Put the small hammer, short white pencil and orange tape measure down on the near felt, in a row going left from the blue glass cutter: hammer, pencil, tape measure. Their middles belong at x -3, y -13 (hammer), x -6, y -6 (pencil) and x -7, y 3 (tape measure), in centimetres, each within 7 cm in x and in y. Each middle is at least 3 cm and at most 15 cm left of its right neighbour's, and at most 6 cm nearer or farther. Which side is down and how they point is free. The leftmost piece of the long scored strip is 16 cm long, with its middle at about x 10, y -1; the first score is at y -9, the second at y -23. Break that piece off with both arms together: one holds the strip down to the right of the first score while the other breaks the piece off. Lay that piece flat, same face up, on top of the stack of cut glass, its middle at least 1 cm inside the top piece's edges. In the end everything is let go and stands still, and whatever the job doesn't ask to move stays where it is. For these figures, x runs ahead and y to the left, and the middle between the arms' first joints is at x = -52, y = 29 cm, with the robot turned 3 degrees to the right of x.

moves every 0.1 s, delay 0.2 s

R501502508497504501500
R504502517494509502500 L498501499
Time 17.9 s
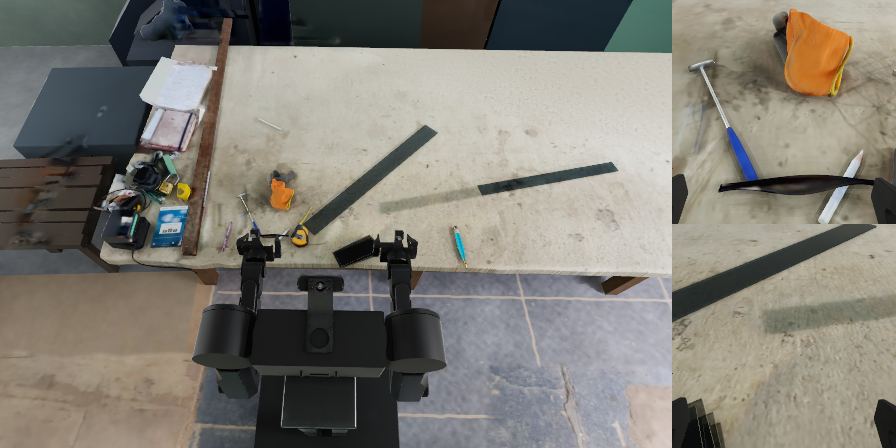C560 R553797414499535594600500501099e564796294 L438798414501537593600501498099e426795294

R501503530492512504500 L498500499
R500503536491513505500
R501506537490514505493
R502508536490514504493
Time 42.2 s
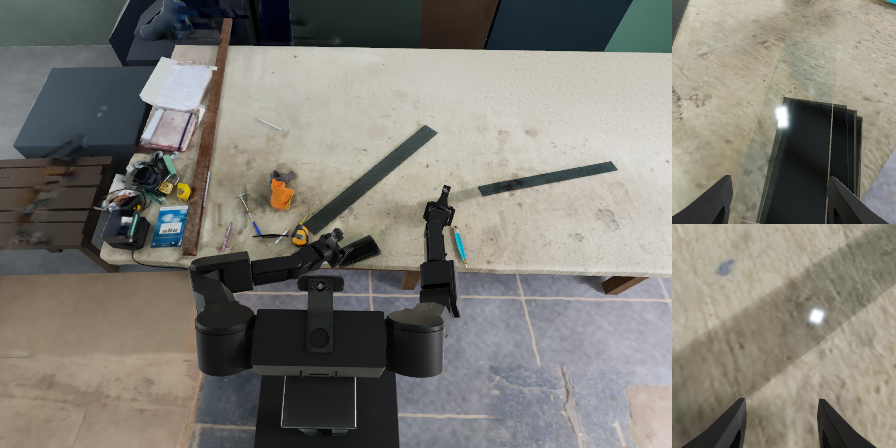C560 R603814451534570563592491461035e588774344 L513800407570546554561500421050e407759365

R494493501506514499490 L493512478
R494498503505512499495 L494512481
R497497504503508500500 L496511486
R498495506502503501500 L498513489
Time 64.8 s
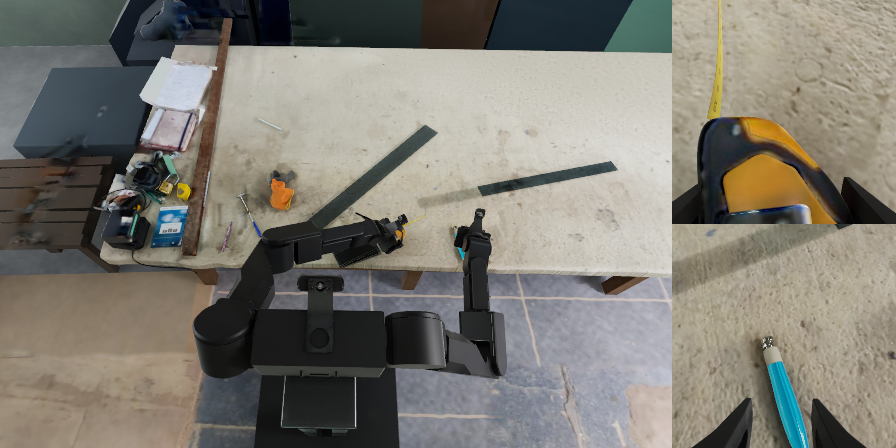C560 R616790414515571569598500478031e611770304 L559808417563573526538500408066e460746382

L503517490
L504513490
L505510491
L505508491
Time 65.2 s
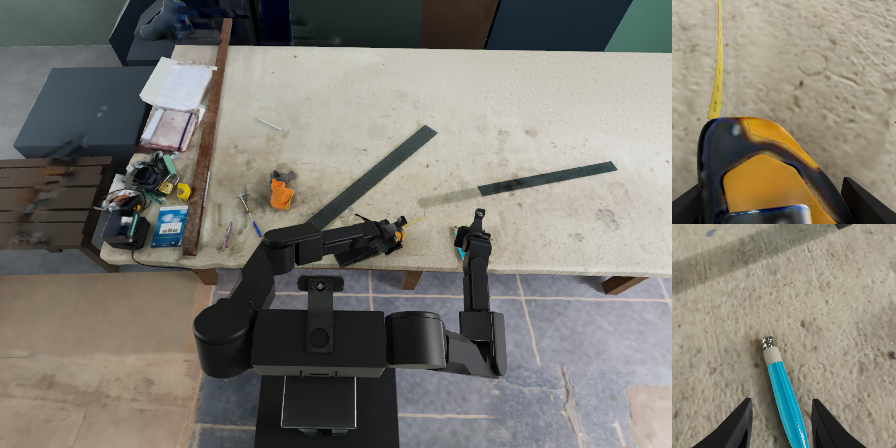C560 R616790414515571569598500478031e611770304 L559811417563573526539500408066e460747382

L504508491
L504508491
L503507492
L502505495
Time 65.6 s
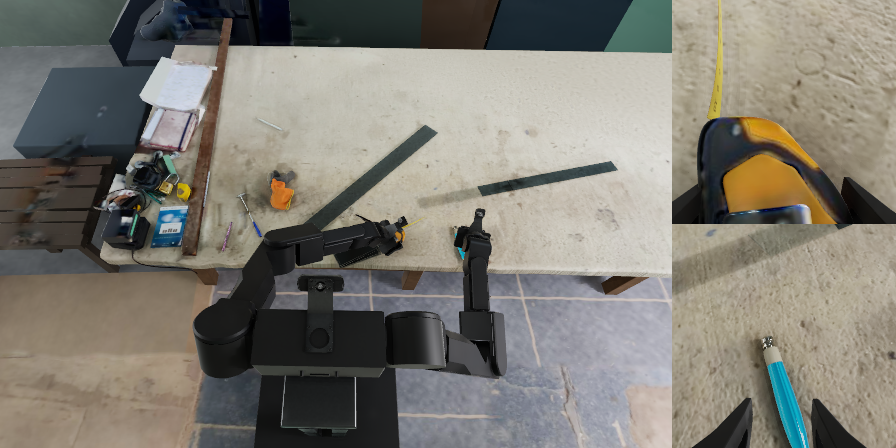C560 R616790414515571569598500478031e611770304 L559812417563574526538500408066e461747381

L500502499
hold
hold
hold
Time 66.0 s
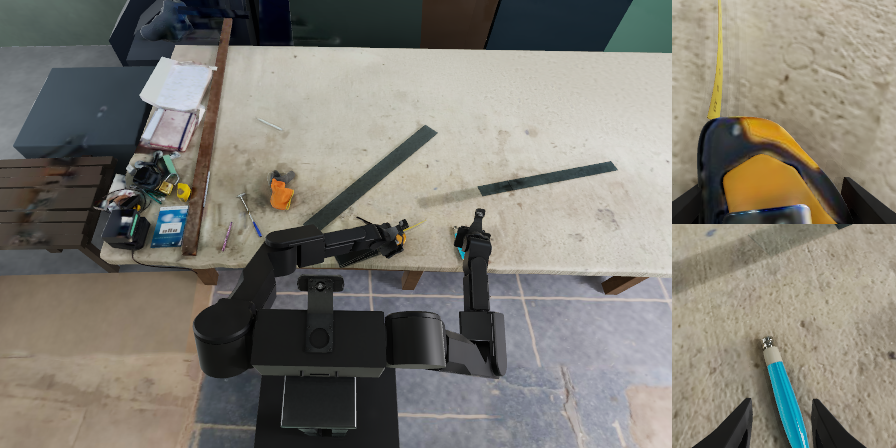C560 R616790414515571569598500478031e611770304 L560813415562574525537500407066e462748381

L500500500500500500520
L500500500500500500520
L500500500500500500518
hold
hold
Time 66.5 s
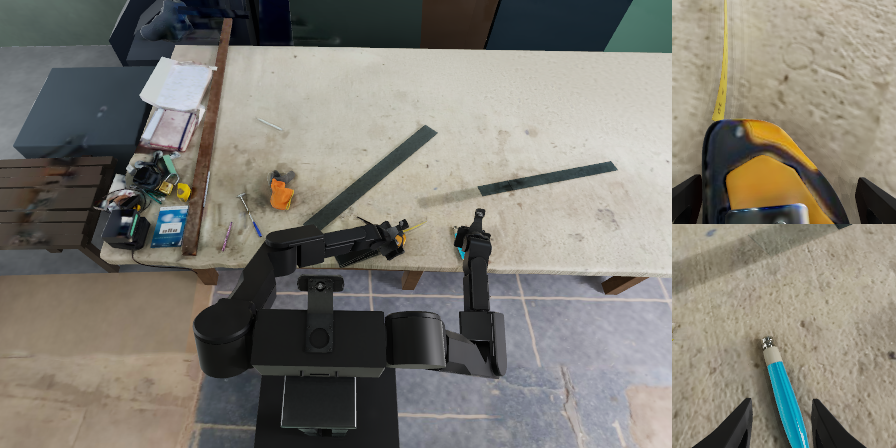C560 R616790414515571569598500478031e611770304 L560813415562574525537500407083e462748381

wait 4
L495482501500499500500
L490464502500497500500
L481460503500494498495
L472463511501490497495
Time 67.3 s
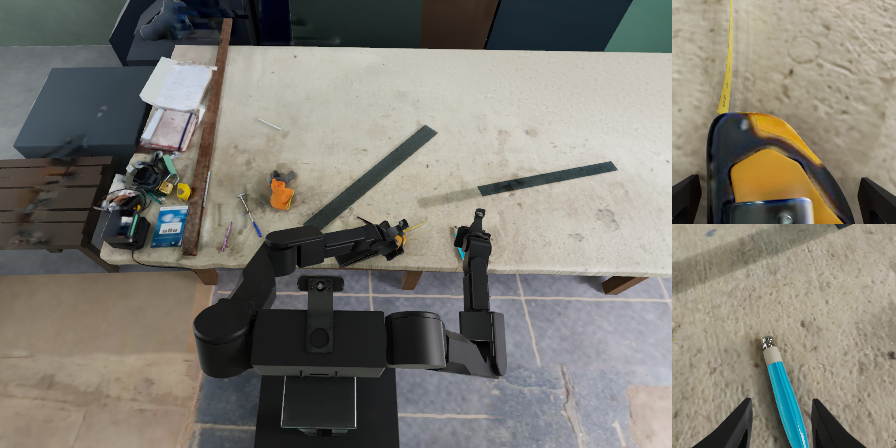C560 R616790414515571569598500478031e611770304 L559812415560576526539500408084e460748381

L465474509500489498500
L477483503500494498500
L479487502500494498495
L471491505500490499495
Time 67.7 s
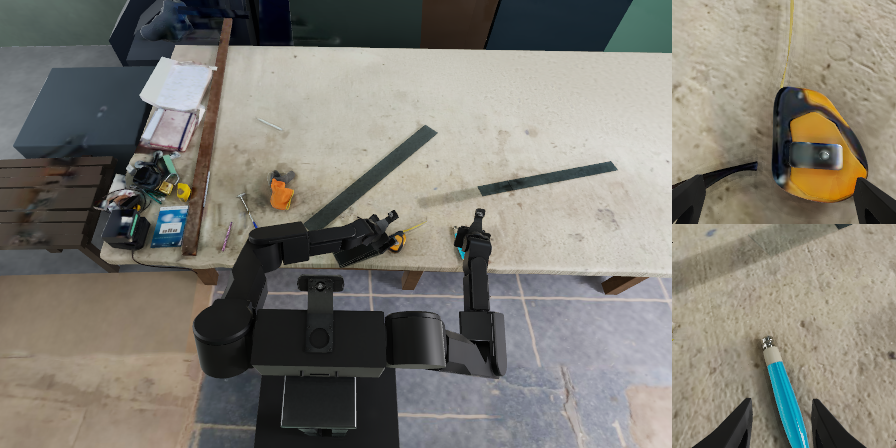C560 R616790414515571569598500478031e611770304 L548802418556575534551501414080e449747383

L464490506500488498500
L470497505499491499500
L472500502499492499495
L470498503499490499495
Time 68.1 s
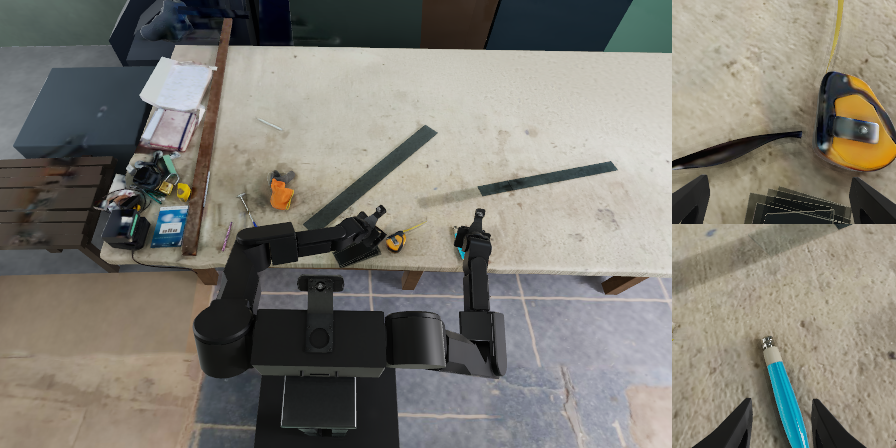C560 R616790414515571569598500478031e611770304 L537799420552575542562501421075e440747383

L464497502499488499500
L470500505500491500500
L473499503499492499495
L469497504499489499495
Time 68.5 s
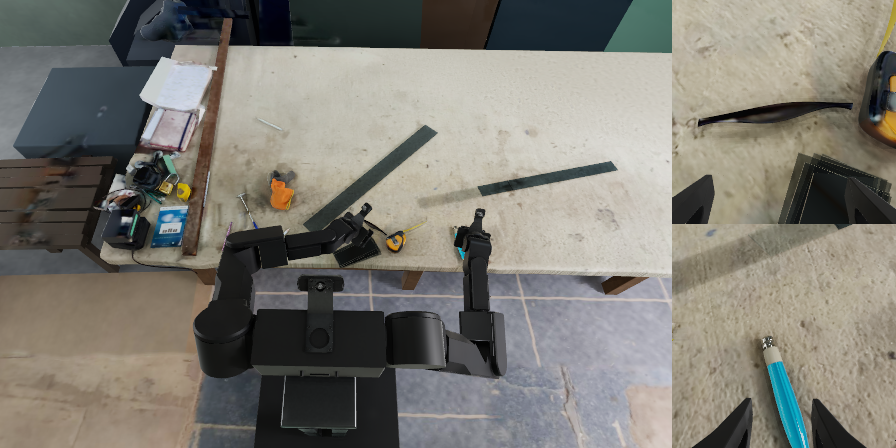C560 R616790414515571569598500478031e611770304 L526799422545575548572501431070e432749381

L463497504500488498500
L469500504500491499500
L470501503499491500500
L469498504499489499500
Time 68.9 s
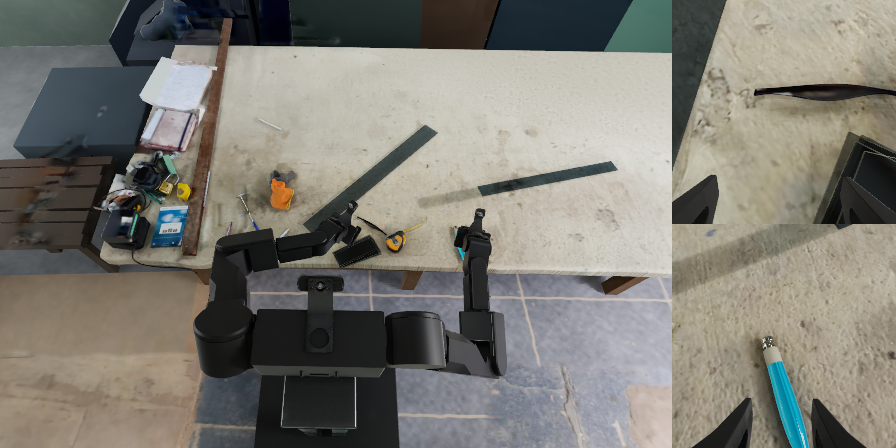C560 R616790414515571569598500478031e611770304 L515799424538575554581500442065e425751378

L464496505500488499496
L469500505500491500500
L470500504499491499492
L468498504499489499494
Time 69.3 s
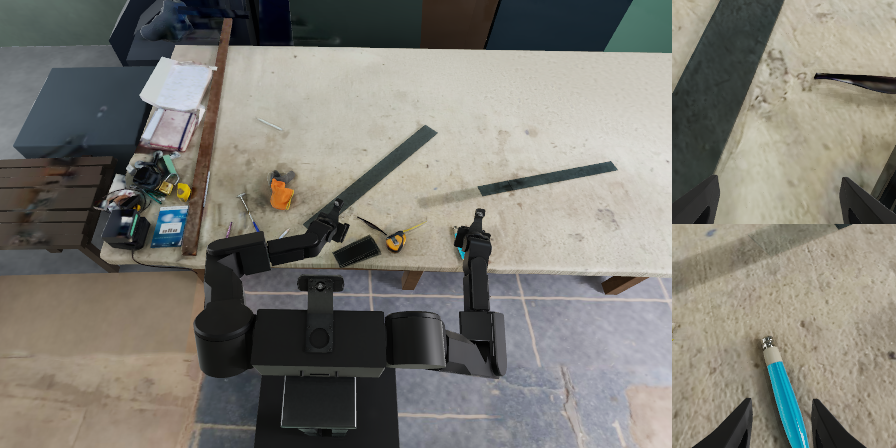C560 R616790414515571569598500478031e611770304 L503799426530575558589500454063e419752376

L462498504500488499500
L469500504500491500500
L470500504499491500495
L468498505500489499495
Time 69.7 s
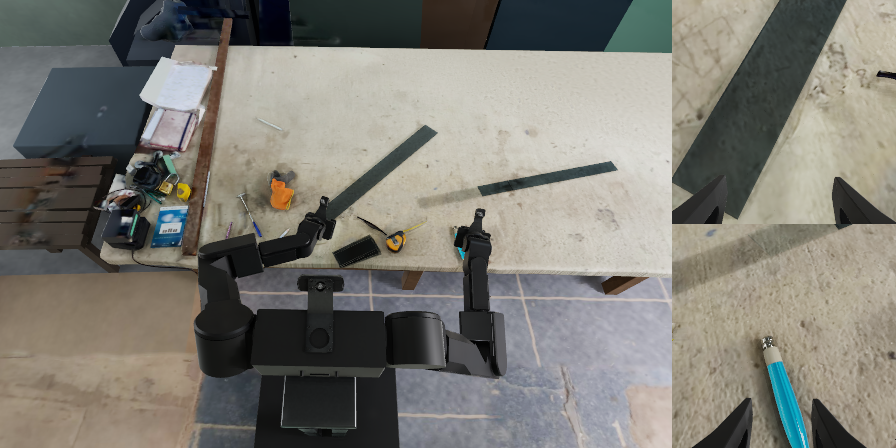C560 R616790414515571569598500478031e611770304 L491799428522576562594500466056e414752373

L462497505500487499500
L468501503499490500500
L471499504500491500495
L468498505500489499495
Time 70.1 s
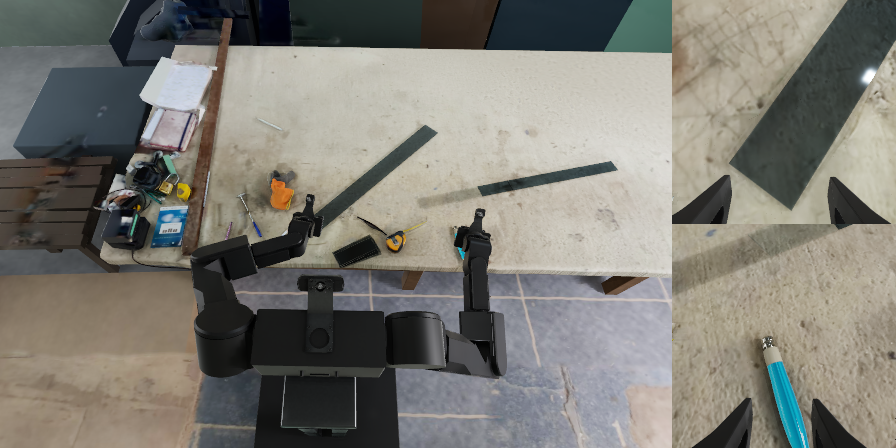C560 R616790414515571569598500478031e611770304 L480799430513576564598500480051e409753371

L461499505499487499500
L467500503499490500500
L469500504500491500500
L467500504499489499500
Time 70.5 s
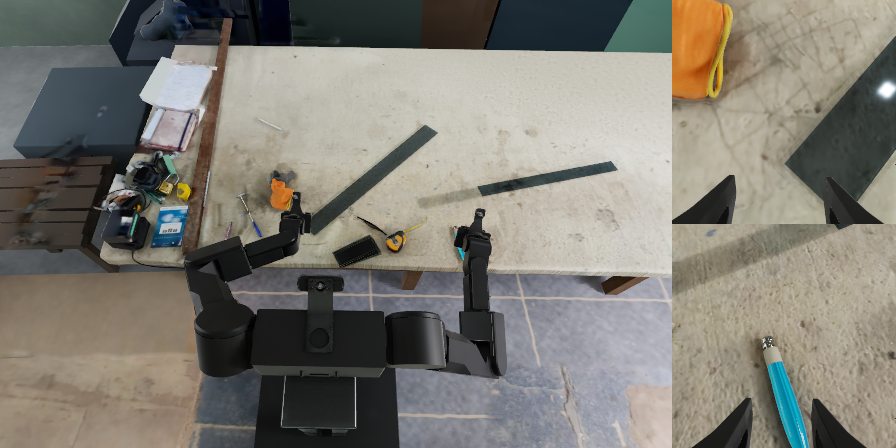C560 R616790414515571569598500478031e611770304 L468799433504575566600500494047e404753368

L457501505499486499500
L466500504500490500500
L468501503499490500491
L465502504498488500491
